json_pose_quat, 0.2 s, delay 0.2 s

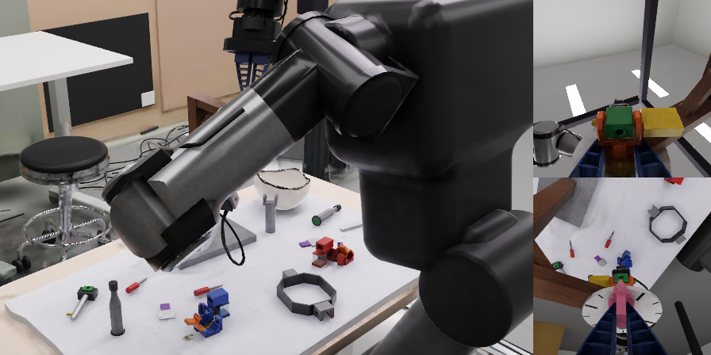R 404 -35 368, -16 34 -93, -92 -40 1, 8. L 388 0 317, 41 -89 21, 91 42 -1, 22. Camera -554 884 768, 65 -65 -40, -71 -70 0
{"right": {"position": [0.404, -0.035, 0.368], "rotation": [0.100, -0.820, 0.541, 0.161], "gripper": 0.008}, "left": {"position": [0.388, 0.000, 0.317], "rotation": [0.653, 0.335, 0.531, -0.423], "gripper": 0.022}}

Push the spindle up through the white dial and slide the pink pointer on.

{"right": {"position": [0.400, -0.025, 0.367], "rotation": [0.101, -0.820, 0.539, 0.162], "gripper": 0.000}, "left": {"rotation": [0.653, 0.336, 0.531, -0.423], "gripper": 0.000}}
